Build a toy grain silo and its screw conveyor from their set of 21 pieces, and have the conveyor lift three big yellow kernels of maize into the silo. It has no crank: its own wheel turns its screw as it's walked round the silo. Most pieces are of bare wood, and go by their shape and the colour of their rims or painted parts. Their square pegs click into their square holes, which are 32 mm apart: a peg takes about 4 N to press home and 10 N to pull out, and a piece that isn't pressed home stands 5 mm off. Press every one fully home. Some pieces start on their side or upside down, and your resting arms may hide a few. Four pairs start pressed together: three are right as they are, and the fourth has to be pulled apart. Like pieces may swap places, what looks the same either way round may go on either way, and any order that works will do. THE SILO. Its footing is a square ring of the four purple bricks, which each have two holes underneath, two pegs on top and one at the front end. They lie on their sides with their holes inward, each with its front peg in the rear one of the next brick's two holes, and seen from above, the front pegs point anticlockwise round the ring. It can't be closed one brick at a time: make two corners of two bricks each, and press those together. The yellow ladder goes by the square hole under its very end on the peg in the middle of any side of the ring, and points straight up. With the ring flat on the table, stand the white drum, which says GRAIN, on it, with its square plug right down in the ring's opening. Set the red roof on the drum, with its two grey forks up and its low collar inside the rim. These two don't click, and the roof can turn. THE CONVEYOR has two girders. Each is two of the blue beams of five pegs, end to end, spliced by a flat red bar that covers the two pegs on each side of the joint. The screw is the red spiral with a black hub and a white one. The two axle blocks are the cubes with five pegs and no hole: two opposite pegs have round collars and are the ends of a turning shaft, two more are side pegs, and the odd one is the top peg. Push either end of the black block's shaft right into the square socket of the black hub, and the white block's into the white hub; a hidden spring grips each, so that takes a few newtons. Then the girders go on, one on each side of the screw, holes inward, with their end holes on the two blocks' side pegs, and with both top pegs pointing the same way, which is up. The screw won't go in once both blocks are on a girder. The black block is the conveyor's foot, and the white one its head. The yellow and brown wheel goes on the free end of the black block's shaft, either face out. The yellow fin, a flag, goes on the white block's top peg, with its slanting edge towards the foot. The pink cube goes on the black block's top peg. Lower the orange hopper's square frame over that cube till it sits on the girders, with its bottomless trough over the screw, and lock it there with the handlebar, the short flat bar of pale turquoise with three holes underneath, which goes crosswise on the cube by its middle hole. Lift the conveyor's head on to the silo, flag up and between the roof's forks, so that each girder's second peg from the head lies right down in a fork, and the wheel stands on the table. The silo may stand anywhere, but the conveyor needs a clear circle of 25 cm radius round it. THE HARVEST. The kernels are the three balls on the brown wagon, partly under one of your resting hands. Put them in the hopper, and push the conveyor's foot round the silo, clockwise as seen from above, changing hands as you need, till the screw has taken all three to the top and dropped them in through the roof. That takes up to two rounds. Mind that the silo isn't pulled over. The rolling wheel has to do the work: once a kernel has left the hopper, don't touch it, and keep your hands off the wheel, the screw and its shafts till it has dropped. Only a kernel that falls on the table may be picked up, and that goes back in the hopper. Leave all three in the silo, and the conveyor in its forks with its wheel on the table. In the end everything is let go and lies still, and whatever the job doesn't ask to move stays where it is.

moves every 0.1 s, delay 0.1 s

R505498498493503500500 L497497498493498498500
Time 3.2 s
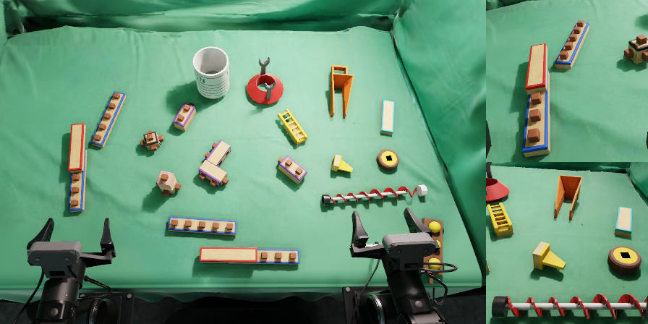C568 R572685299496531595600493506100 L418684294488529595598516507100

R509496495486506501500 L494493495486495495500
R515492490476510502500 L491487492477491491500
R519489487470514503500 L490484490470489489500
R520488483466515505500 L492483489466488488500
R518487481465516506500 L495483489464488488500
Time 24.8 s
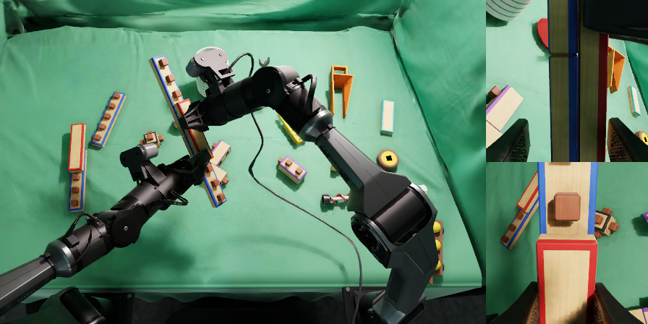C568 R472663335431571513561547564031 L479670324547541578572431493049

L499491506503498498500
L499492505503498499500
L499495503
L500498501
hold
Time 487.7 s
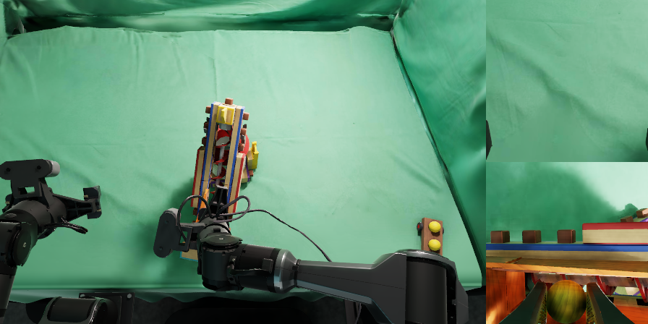C568 R485686294482586548517454587024 L419668303492579561599502511099

R500500500501499500506
hold
hold
hold
hold
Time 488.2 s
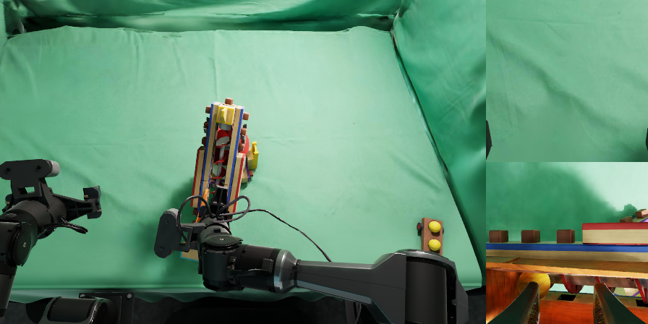C568 R485686294482585549516454587032 L419668303492579561599502511099

hold
R502487494
R504475490500501501500
R513462511500506504500
R520454535500511508500
R531457554500515508500
R538461562500517508500
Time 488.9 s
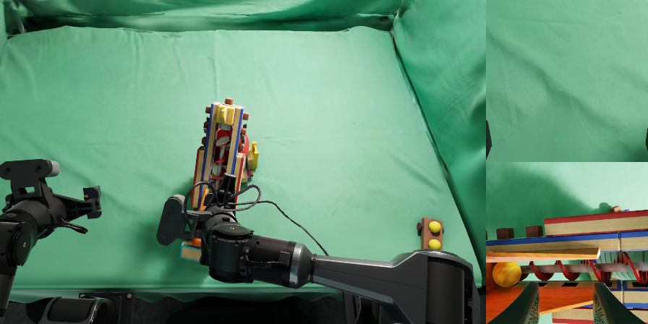C568 R488675300481584551525454585032 L419668303492579561599502511099

R547467560500517506500
R552470557500516506500
R558474551500516505500
R562476548501516504500
R567479541501516503500
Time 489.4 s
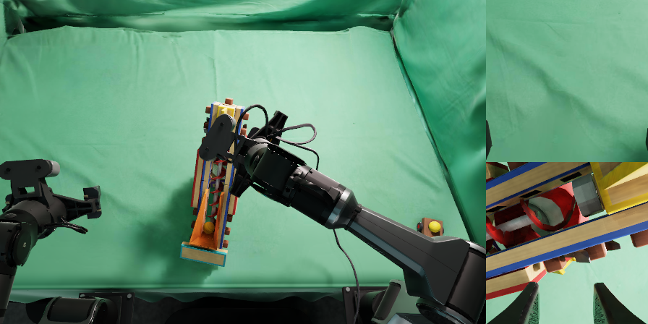C568 R508663326487582556549456575032 L419668303492579561599502511099

R570481537500515503500
R574485529500515502500
R576489523499515501500
R578494514498516501500
R580500507496516500500
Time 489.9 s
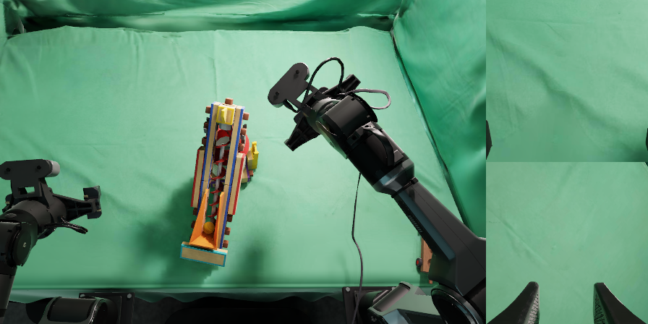C568 R539657342500581559566456561032 L419668303492579561599502511099

R580507497495516500500
R580511490494516500500
R577516481492516500500
R574518475492515501500
R569523466491515502500
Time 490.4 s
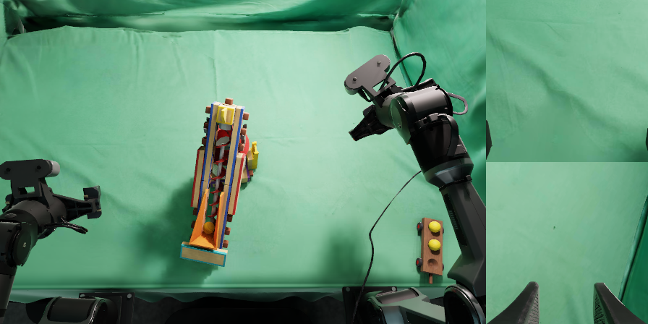C568 R577662341517585550580459544032 L419668303492579561599502511099

R565526460490515503500
R558530454489516505500
R553533449489516506500
R543536443488516508500
R536539439488515509500
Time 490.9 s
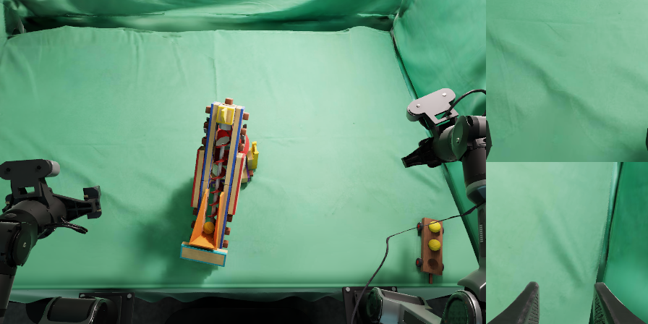C568 R602673323523592532589467531032 L419668303492579561599502511099

R526541436488515511500
R518543434488516513500
R507542438489515514500
R499540442490514515500
R493532456493510513500
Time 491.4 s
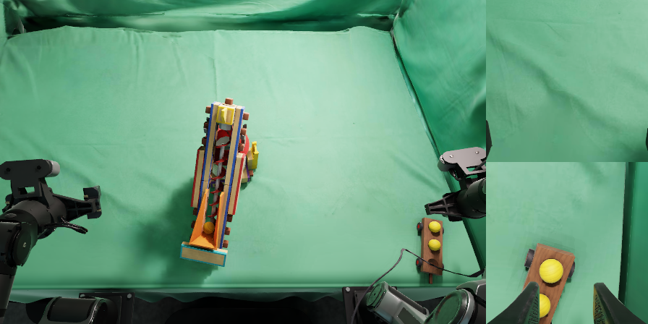C568 R614693293513599507598486512032 L419668303492579561599502511099

R490524468495508511500
R490516480497505509500
R491511487498504507500
R493507493499502505500
R495504497500501504500
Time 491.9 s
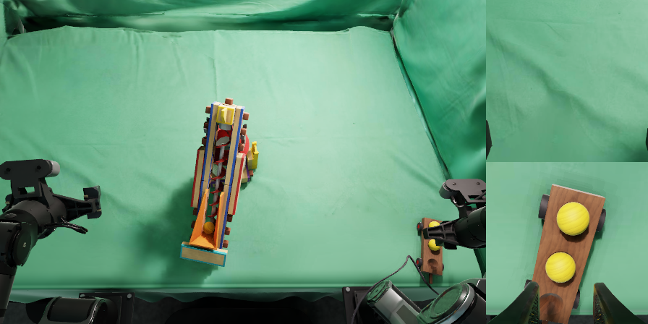C568 R611699283505600501600495505032 L419668303492579561599502511099

R496502500500501503500
R496501501
R496501501
R496501501
R496501501
R498501500
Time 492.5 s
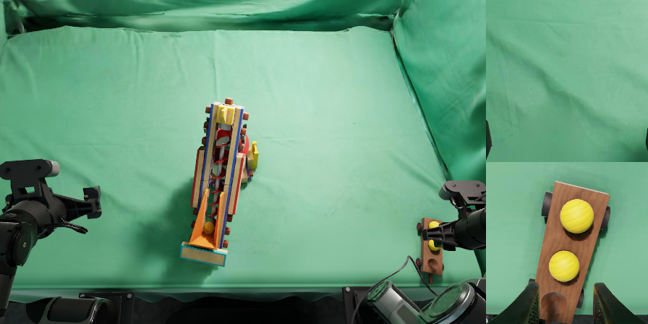C568 R611700283503600501600497504032 L419668303492579561599502511099

hold
hold
hold
hold
R500514500500500500511
R500528500500499500511
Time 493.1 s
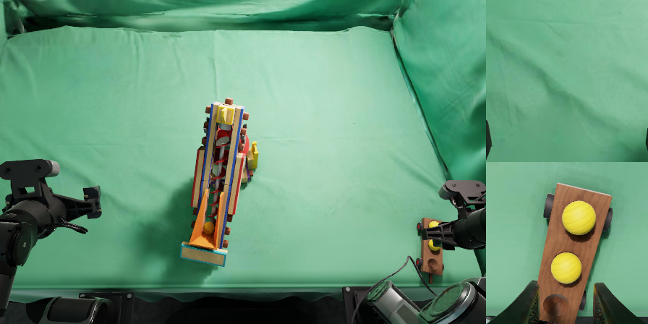C568 R610700283502600501600498504035 L419668303492579561599502511099

R501533501500499500505
R503530503
R503517503
R503508502
R502502502
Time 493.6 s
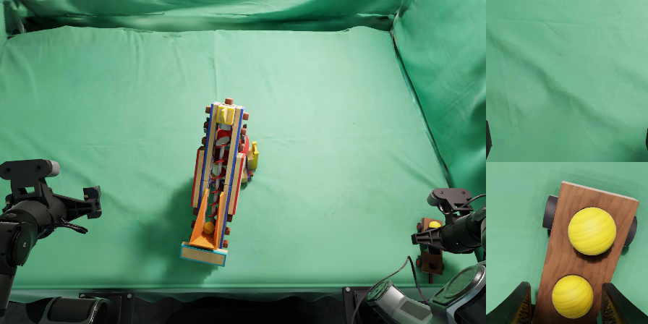C568 R610711282500600499600500504042 L419668303492579561599502511099

R502501501
R501501501
R501501501
R501501501
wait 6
R501501501501500499460
R501501501501500499460
R499501499500500500474
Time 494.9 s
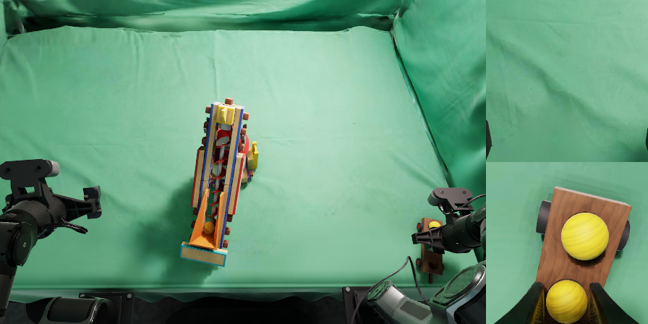C568 R610711283502600501600498504025 L419668303492579561599502511099

R499501499500500500478
R499501499500500501478
R499500499500500501478
R499486499
R499471500
R497458520501493496490
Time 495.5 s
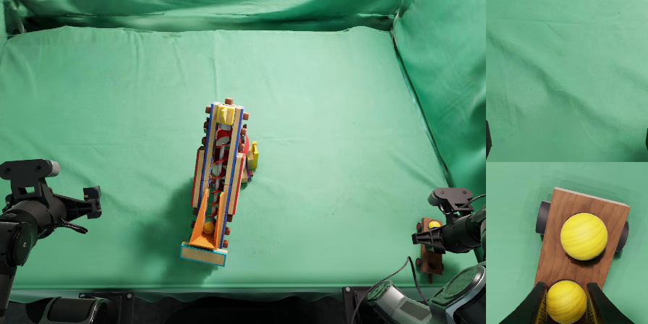C568 R610710283502600501600498504023 L419668303492579561599502511099

R496451541503486491490
R486454557504481489490
R479459563505479488490
R468464561506479489490
R460468558506479490490
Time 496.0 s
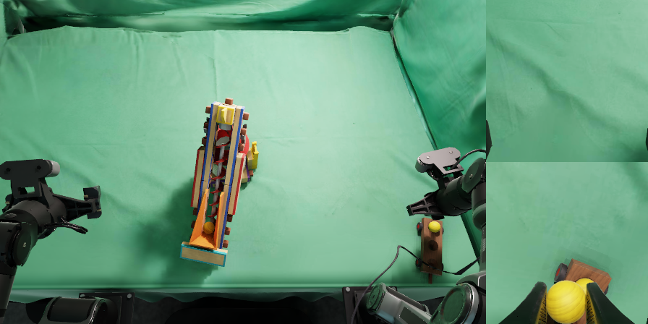C568 R604694303511599510595487528023 L419668303492579561599502511099

R452470552506480491490
R447472548506481492490
R441474540506482494490
R436475535507482494490
R432476527507483495490
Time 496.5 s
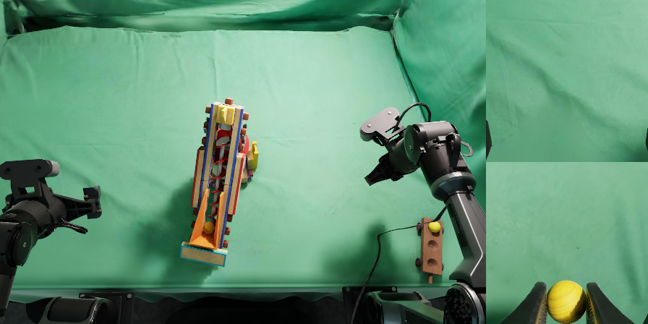C568 R581685323515596523580475554023 L419668303492579561599502511099

R430477521508483496490
R428478513507484497490
R427479507507484498490
R427481499507484498490
R427482493507485499490
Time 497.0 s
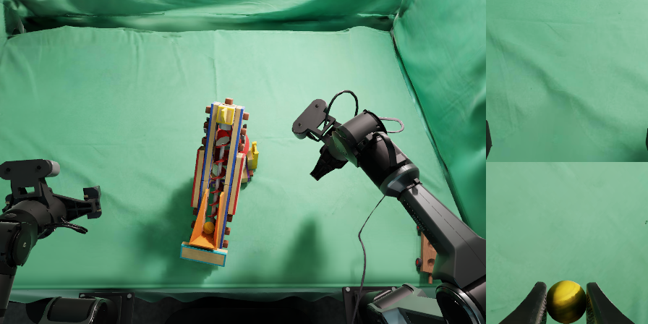C568 R546679328509593536560466573023 L419668303492579561599502511099

R428484485507485499490
R429484480507485500490
R431485472507485500490
R433486468507486501490
R437487461506486502490
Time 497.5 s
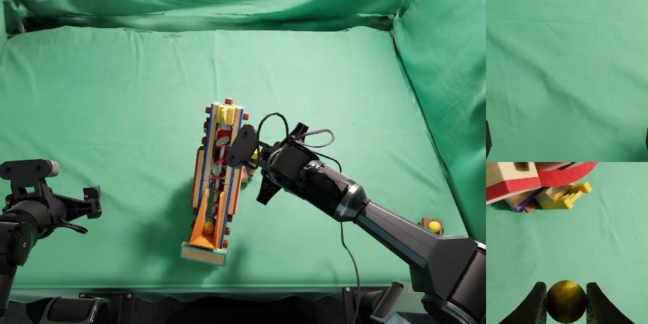C568 R515676317498590544539461583023 L419668303492579561599502511099

R440487457506486502490
R446488455506487502490
R451489454506488502490
R463490460505490502490
R472491466504493502490
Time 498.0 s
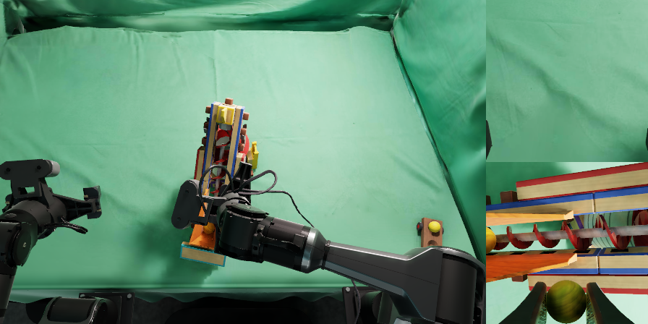C568 R494676299487588546522457588023 L419668303492579561599502511099

R482491477503496501490
R489492486503498501490
R495491495503500501490
R498491500503501501490
R500491502503502501490
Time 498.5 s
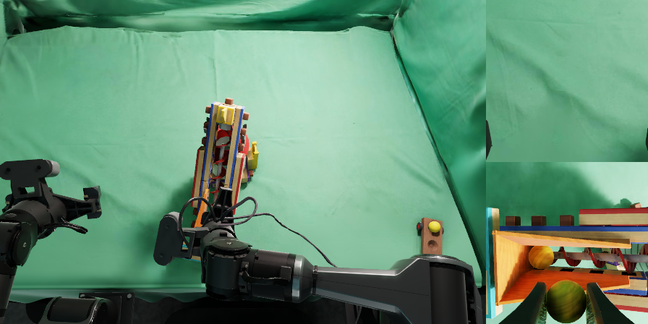C568 R487676289482587546516456588023 L419668303492579561599502511099

R500491503
R500491503
R500491503
R500493502
R500495501
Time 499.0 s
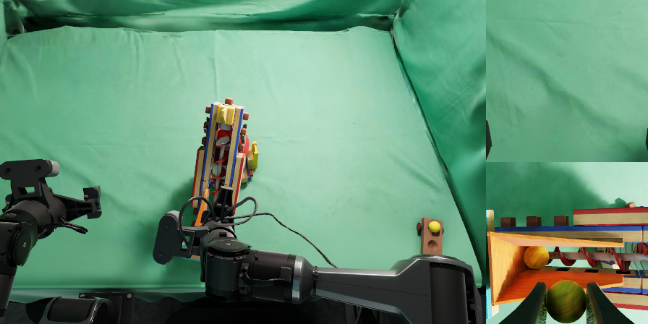C568 R487675290483586548517455587023 L419668303492579561599502511099

R500497501
R500498500
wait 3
R499507504
R497514508
R496521510
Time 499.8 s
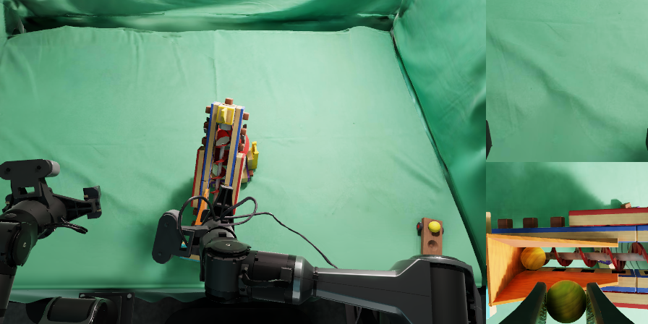C568 R487674290482585549518454587023 L419668303492579561599502511099

R496527513
R496525512
R497521510500499500490
R498514507
R499509504
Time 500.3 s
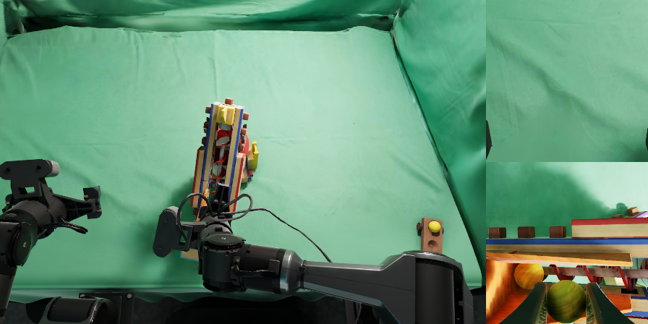C568 R486681294482585549517454587023 L419668303492579561599502511099

R500506503
R500505502
R501505502
R501505502
R501505501
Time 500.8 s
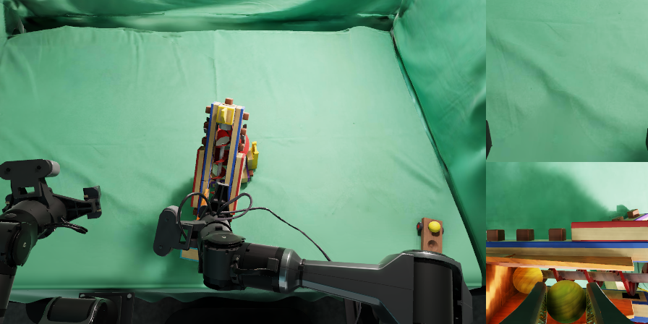C568 R485682294482585549517454587023 L419668303492579561599502511099

R500503501
hold
hold
hold
hold
R500500500500500500520
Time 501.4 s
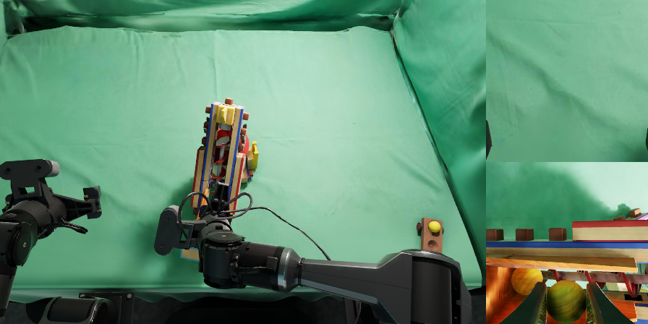C568 R485683295482585549517454587023 L419668303492579561599502511099

R500500500500500500520
R500500500500500500516
hold
hold
hold
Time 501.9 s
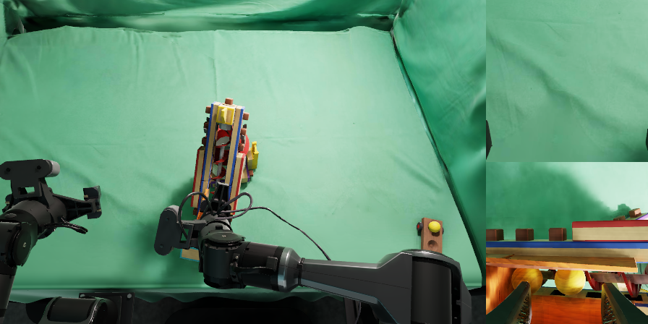C568 R485683295482585549517454587042 L419668303492579561599502511099

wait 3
R502488495
R504476490
R511463510501502502500
R516453532502504504500
R527455551502505504500
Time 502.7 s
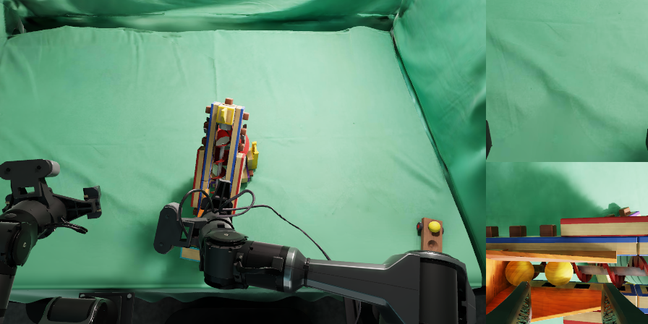C568 R487677297482585550518453586042 L419668303492579561599502511099

R534460559503506503500
R543466558503506501500
R548469556503505500500
R554472551502505499500
R558474548502505498500
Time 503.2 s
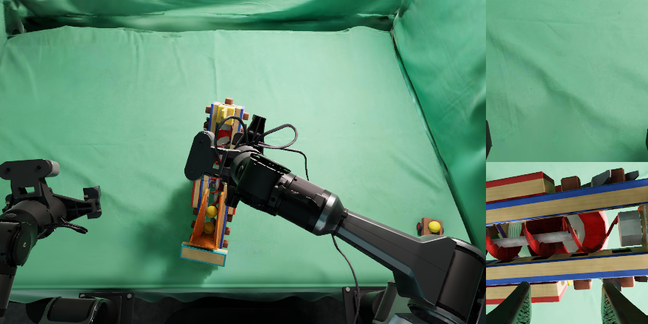C568 R502664323486582555527449582042 L419668303492579561599502511099

R562478541502505497500
R566481537502505496500
R570486529501505495500
R572489525500505495500
R574494516498505494500
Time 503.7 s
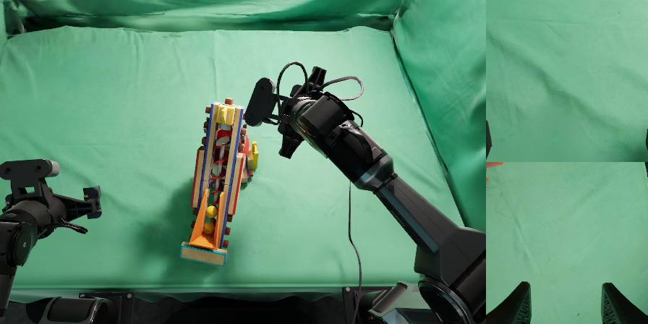C568 R530657343497581558531445578042 L419668303492579561599502511099

R576500510496504494500
R576506500494504493500
R576511493493504494500
R574515484491504494500
R572518479490504495500
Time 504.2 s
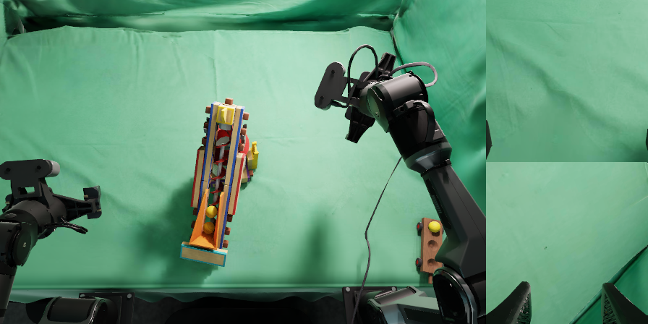C568 R564659348511584553531446578042 L419668303492579561599502511099

R567522471489504497500
R564526465488503498500
R558530457487503500500
R553532454487503501500
R545534449486503503500
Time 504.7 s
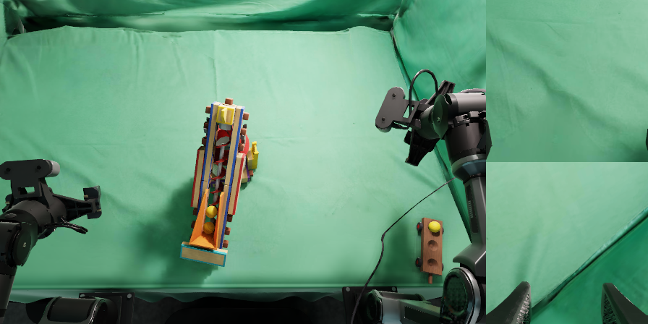C568 R596671336520591536535459584042 L419668303492579561599502511099

R539536446486503505500
R530539442486503508500
R523541439486503510500
R513539442488503512500
R506536446490502512500
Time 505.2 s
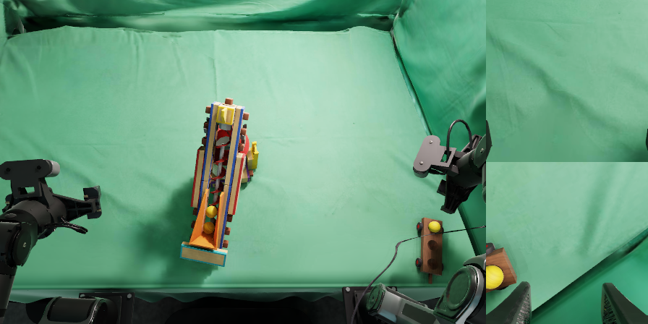C568 R614690308513599511543484589042 L419668303492579561599502511099

R498528459493502511500
R495521471495501509500
R493514482497501507500
R493510488498501506500
R494506494499500505500
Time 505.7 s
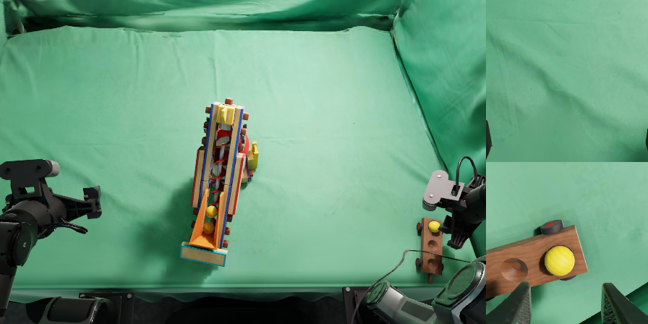C568 R614699294503600501546497589043 L419668303492579561599502511099

R495504498500500504500
R495502500
R495502501
R494502501
R495502501
